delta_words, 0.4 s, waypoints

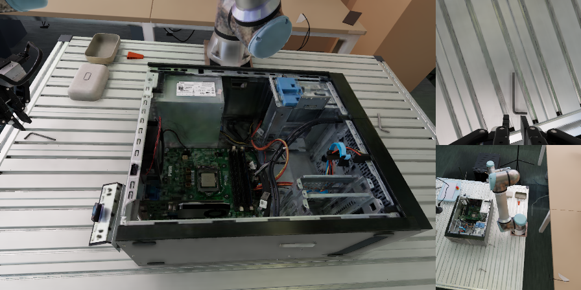R -402 441 359, 0 100 0, -27 0 -96, 17. Camera 483, 8 80 59, 99 -10 0

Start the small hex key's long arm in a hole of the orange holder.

R right 19 down 22 near 5 tipaway 0
